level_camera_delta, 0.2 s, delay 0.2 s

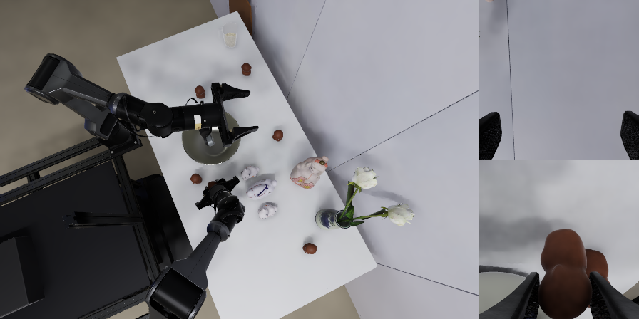R -93 879 113, -32 86 40, -82 -4 -57, 35. L 23 578 261, 95 23 21, -21 -1 98, 88. Camera 953, 0 97 23, 100 0 0

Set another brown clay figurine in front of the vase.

R509495494499502499465 L500500500500500500501
